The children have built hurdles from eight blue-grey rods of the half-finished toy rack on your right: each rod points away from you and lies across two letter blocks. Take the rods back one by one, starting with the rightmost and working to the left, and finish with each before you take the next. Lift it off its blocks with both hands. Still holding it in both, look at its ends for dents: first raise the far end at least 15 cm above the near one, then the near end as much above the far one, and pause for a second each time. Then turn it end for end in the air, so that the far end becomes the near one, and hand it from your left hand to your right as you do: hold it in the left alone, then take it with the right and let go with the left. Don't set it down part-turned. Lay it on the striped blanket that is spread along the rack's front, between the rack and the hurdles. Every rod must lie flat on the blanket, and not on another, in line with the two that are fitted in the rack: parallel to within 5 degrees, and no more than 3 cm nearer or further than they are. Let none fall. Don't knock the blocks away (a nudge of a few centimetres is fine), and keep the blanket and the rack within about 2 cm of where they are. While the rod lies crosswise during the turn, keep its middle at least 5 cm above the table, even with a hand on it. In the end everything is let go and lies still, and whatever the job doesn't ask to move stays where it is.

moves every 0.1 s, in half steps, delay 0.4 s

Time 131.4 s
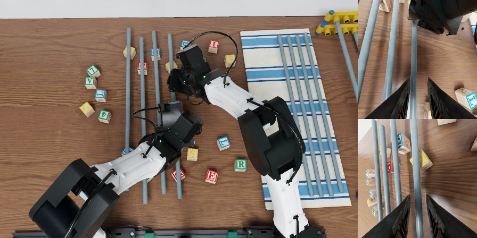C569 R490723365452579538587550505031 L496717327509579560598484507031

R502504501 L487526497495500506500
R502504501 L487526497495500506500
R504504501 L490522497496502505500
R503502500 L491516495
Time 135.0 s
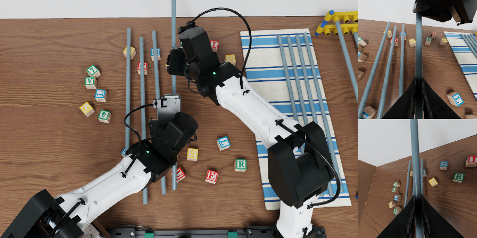C569 R492684368455563564587546516012 L493695330509559580599488497012

R508476488506502502490 L505480494508502499490
R508476488506502502490 L505480494507502498490
R506478492 L504482495506502500490
R502488494 L503486500
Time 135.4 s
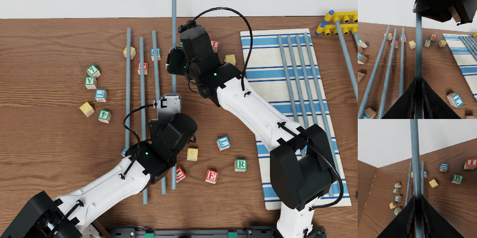C569 R492684368456562565587546516012 L493695330509558581599488497012

R500496497 L503494500
hold
hold
R500504497
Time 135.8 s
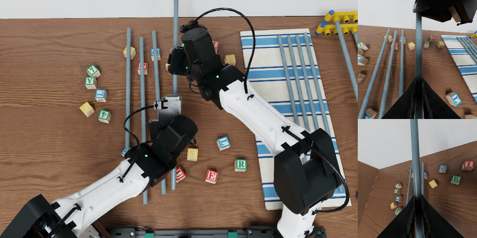C569 R493681367456560567587546516012 L494693329510556582599489496012

hold
hold
hold
hold
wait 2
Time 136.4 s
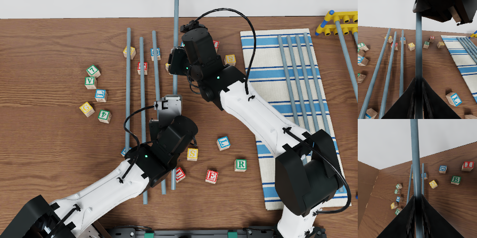C569 R493680366456559567587546516012 L494693329510556582599489496012

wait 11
R500502500496500499490 L500496500498500499490
R500506503493502499490 L500494500493500499490
R502510504483504501490 L498488499484502500490
R499510510478504505490 L496480502479504503490
R497514516471506507490 L495474506473506504490
R493524518464506509490 L489476507466506505490
R493530518460508510490 L491476508461508506490
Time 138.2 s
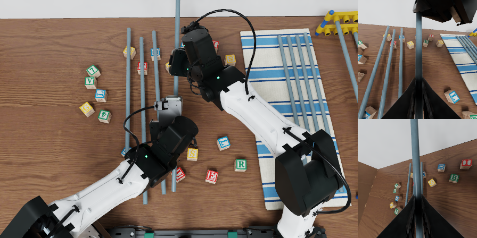C569 R495683365458564565588545512012 L495693327512560579599487494012

R497532519458510509490 L492478512461508506490
R500536518458510509490 L497482516459510505490
R503538518458512509490 L496482517459512505490
R503538515458514509490 L496484520459512505490
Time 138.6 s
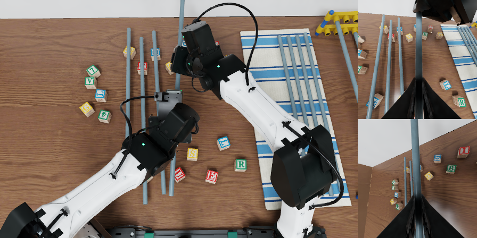C569 R495685364459575553588548500012 L494688324513575565599488494012

R501536514458514509490 L497484521459512505490
R501534514464514509490 L499488523465512504490
R501530514467514508490 L499492523469512502490
R501526514476512506490 L499498520477510502490
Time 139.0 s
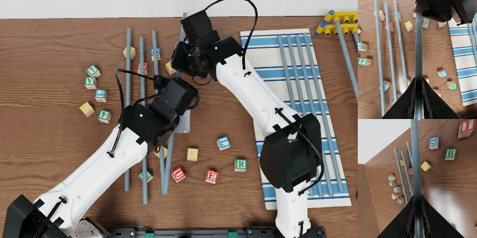C569 R496691363460585534587547485012 L493683324514589543599488493012

R501522517483512504490 L500504518483508501490
R501518517489510504490 L500508516492506501490
R500516518495508503490 L500510513494504500490
R500514516495508503490 L498512511
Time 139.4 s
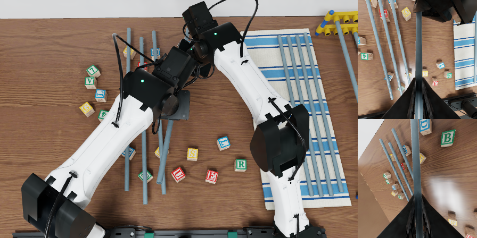C569 R497694362459589519585545473012 L493679325514596525599488491012

R500516516495508503490 L499512510
R500516516495508503490 L499512510
R500514513495508503490 L502510507
R501508508496506502490 L503506503
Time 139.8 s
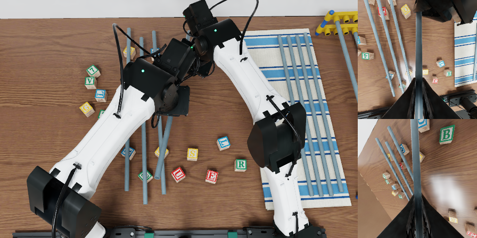C569 R497695362459590517585544471012 L493679326514596523599488491012

R499502504499506502490
hold
hold
hold
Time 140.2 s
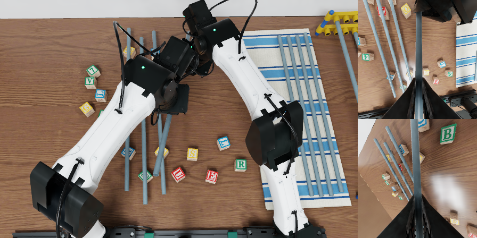C569 R496697364459590516584544469012 L492680328513597521599489490012

hold
hold
hold
R503500500500502500514
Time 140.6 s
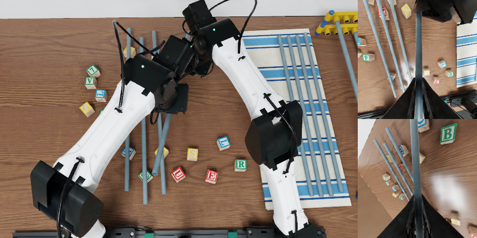C569 R496697364459590516584544468012 L492680328513597521599489490012

R503500500500502500513
R504500498500498500510
R502500494503490497500 L494504500
R502498494504486495500 L492504501
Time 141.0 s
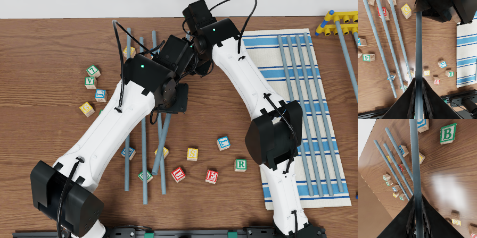C569 R496697364459589517583545466014 L492680328513597521599489490012

R502498494504486495500 L493504502
R507486495505488497516 L493504502
R508474499506490500516 L494504500
R519452493510488498507 L494504500
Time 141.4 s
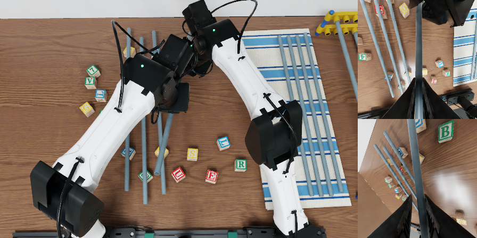C569 R496697364459589517581545461024 L493680327516597520599486491012

R528428495514484499500 L494504500
R541408495525472498500 L492508501505514504490
R548390499535462499500 L492510501506526505490
R554388496541454498500 L487516500509536505490
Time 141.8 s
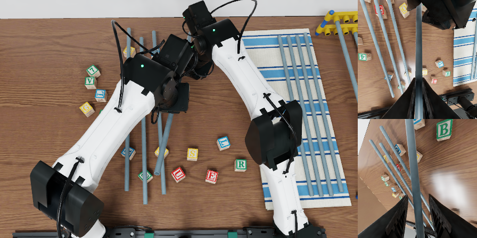C569 R497698362460591513584542465039 L493680328516597520599486491012

R557404486541450495500 L484514497512542505490
R558432476536450491500 L483510496513548503490
R559452474535450490500 L479502497516550500490
R554460477535450490500 L480500502518552497490
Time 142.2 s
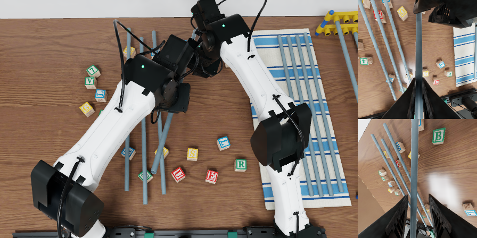C569 R504688361460590516589542481039 L493682329516596522597488481012

R554460477535450490500 L483504499518554494490
R551462478533450492500 L486506498516556493490
R546464477535450493500 L489506498515556492490
R544470477535452493500 L493504502516556490490
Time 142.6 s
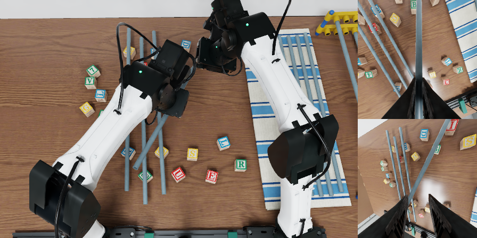C569 R513681357460590519592539508039 L492685331519595526591493458012

R542474475533452492500 L496504502516558490490
R538478474532452493500 L497504503516558487490
R536480476532452493500 L500504506515558486490
R532484475532452493500 L503508508513560485490
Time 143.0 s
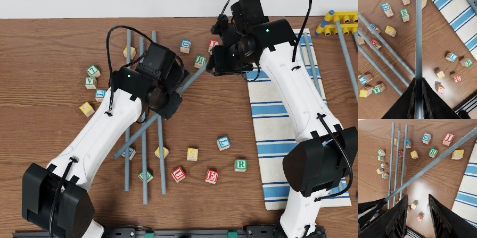C569 R521679353459588523588533533039 L490688334528592528577496436012

R528486477533452492500 L508514509510560485490
R524488475533452492500 L512522513510560485490
R522490477533452492500 L516514521511560483490
R517494477533450492500 L521498528513560482490
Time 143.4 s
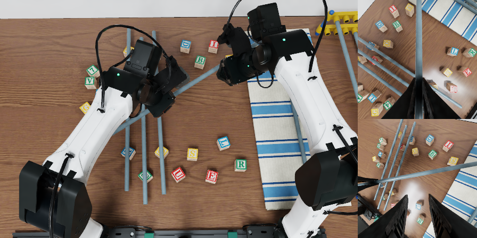C569 R527679349457587524580524555039 L489689337539588527557501418012

R514498478533450492500 L521490531513560482490
R507502480533448492500 L521492528513558482490
R506504481533448492500 L521492528511556483490
R499506483535448490500 L522492527510554485490
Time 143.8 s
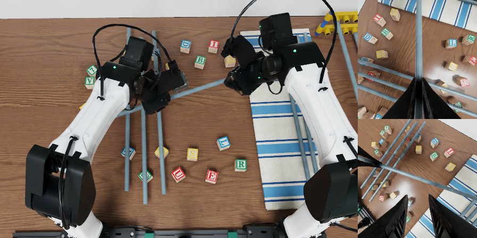C569 R531680346455585527566512574039 L490694340547586517532501405012

R495508485535448490500 L523490528512552486490
R489510488533450492500 L522490527513546485490
R485514490533450492500 L519492524510542485490
R477520493525462495500 L514492515507530485490
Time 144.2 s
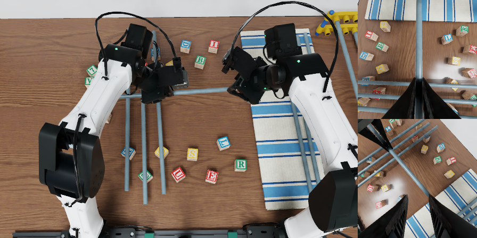C569 R532683343453584527546497589039 L492695344552585505505502400012

R473520495517474499500 L511490509505518485490
R471518497510484501500 L506488502500508487490
R471518497504490501500 L504486501499502489490
R475518495502494501500 L504490501498500487490
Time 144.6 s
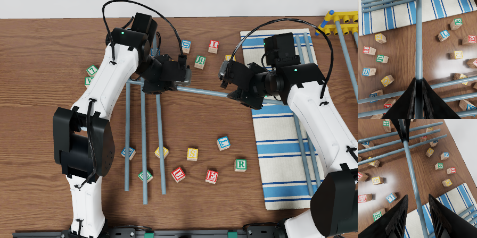C569 R531688342451582529526482595039 L495696348554584497483507402012

R480518496 L503492500496500489490
R484522497 L501494498495500490490
R484522500 L500496500498500493490
R485526503
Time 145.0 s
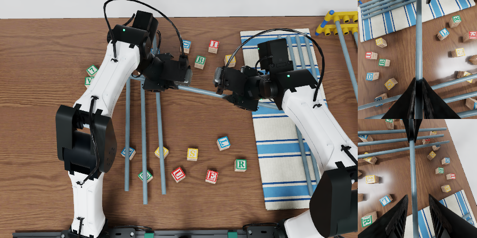C569 R527690343449580531520477595039 L495695349555583497480509402012

R486528501493500499500
R490526499493500499500
R493520499
R493516499
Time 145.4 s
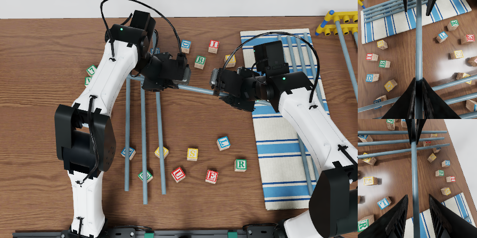C569 R525691343448580531519475595039 L495694349558581495480509402012

R494516498
R494516498
R497514497
R498508499
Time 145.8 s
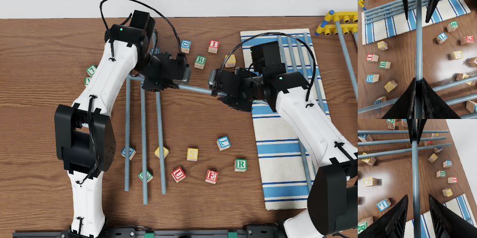C569 R525693343448580530518476595039 L496694349559581495480509402012

hold
hold
hold
R502500501500500500460
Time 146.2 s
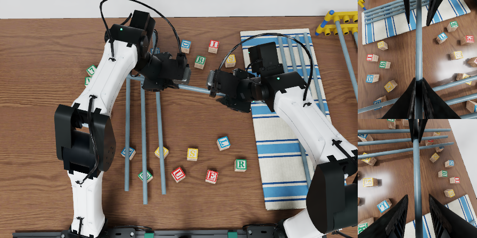C569 R524694343448581529518478596039 L496694349559581495480509402012

R502502501500500500460
R502502501500500500486
R500502500500500500489
R500502500500500500489
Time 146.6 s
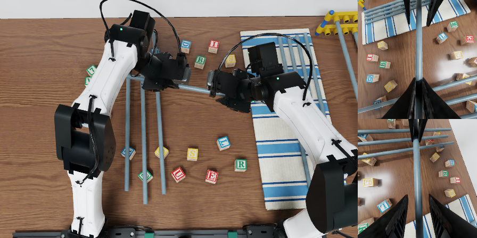C569 R524694343448581529519478596014 L496694349559581495480509402012

R502500501500500500489
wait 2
L500500500499500502514
L500498500500500500513
L502498501500500500510
R502496501
R500494500
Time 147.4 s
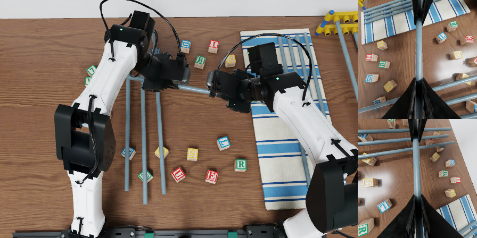C569 R524695343448581529519478596012 L495695348559581495480508402013

R500494500
R500494500 L495488503502500501516
R500496500 L489480504502500501516
R500496500 L475458505503492500508
R501496498502502501490 L461442506504486498500
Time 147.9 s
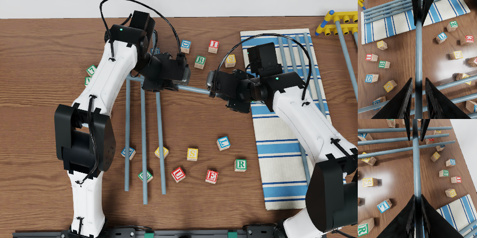C569 R524695343449581528519478596012 L495695348559581495480508402023

R515496497500510503490 L452428498503470497500
R528496495497518503490 L451412492505460494500
R542492491496528505490 L454414477502452494500
R554482496500536506490 L456434468497448495500
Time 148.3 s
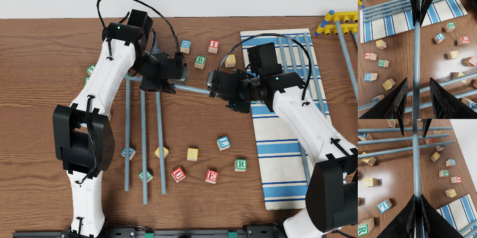C569 R524695343449581528519478596012 L492693347558581493483504402039

R562480495500542506490 L459460462490444494500
R566484493498546506490 L460476461487442494500
R570488492495550506490 L464486459487442494500
R573488491494552508490 L468490457487442494500
